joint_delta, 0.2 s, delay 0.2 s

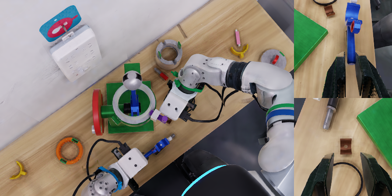R joints -53 -45 66 26 6 -9 57, 230 -102 50, -20 47 -86, 93 37 -1, 32. L joints -23 49 -48 -5 -13 9 -37, 178 34 63, 2 -77 -64, -100 -3 1, 10. Camera 127 59 1050, 17 -12 -98, -60 -80 0

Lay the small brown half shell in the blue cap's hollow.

R504517503524491487490501 L500500500500500500500490
